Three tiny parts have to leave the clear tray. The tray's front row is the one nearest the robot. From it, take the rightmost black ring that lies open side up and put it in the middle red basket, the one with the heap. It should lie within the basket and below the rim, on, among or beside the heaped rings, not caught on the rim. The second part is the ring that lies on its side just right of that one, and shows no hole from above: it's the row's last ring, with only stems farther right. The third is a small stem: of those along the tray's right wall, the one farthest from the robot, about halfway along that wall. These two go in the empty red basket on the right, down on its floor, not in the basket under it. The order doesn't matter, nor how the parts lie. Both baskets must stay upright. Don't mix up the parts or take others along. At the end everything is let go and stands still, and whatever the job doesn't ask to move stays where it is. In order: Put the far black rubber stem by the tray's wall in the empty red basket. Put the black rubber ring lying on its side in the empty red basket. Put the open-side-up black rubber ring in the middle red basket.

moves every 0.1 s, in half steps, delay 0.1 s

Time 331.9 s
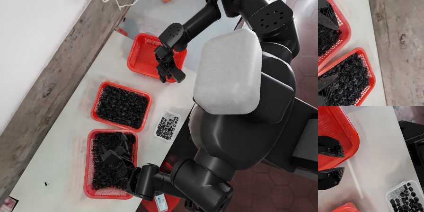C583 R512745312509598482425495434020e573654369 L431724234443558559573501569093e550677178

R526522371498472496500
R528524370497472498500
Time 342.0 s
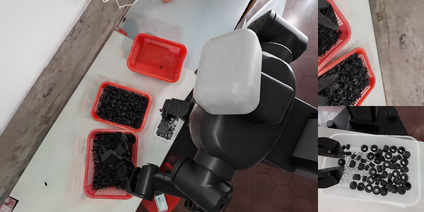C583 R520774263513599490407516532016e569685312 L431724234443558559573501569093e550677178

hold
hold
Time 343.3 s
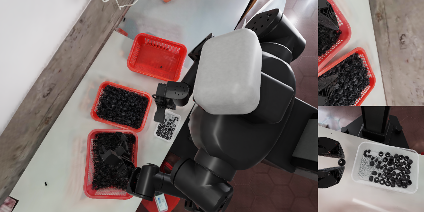C583 R517753278521596483404524517016e565679334 L431724234443558559573501569093e550677178

R478462630492470519500e544436625
R478462632495470519500
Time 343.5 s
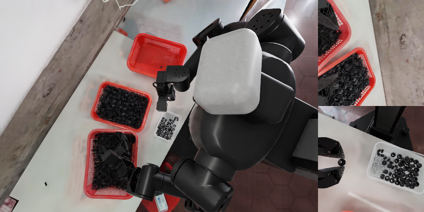C583 R515750290517597481402519505016e570674347 L431724234443558559573501569093e550677178

R483468633497468520500
R483474636500468520500
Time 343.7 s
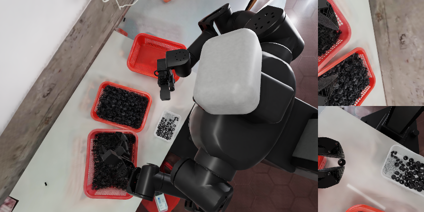C583 R514747303513597481401512492016e575667357 L431724234443558559573501569093e550677178

R489482635504466521500
R490488634506466522500
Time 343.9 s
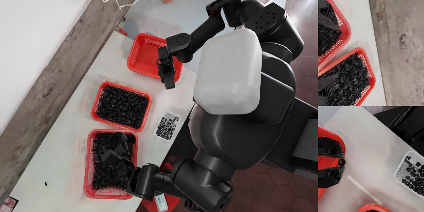C583 R512744316508598482402504479016e581659365 L431724234443558559573501569093e550677178

R496514626507466521500
R495536618508464522500
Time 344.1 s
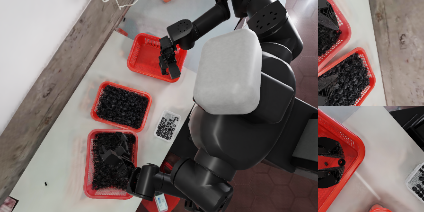C583 R512744328502599484406496465016e585653371 L431724234443558559573501569093e550677178

R501574584505468516500
R503600558503474512500
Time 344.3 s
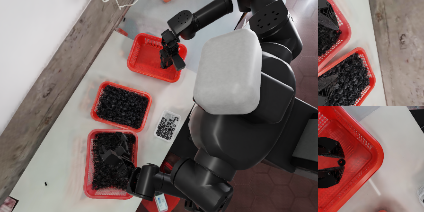C583 R511749339496599486413490453016e587650373 L431724234443558559573501569093e550677178

R505600526502480507500
R504586511500488503500
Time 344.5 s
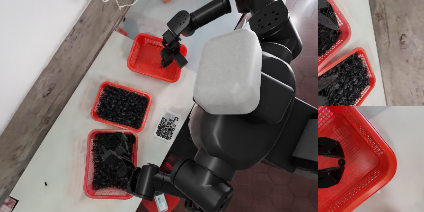C583 R511760343493599486418486445016e585651372 L431724234443558559573501569093e550677178

R500560500499492502500
R502542504500494500500e488524483
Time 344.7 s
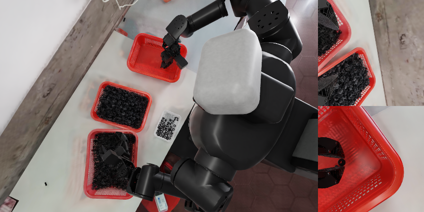C583 R511767344492599486420485441016e583654370 L431724234443558559573501569093e550677178

R500520500500496500514e497516488
R498508499500502500511
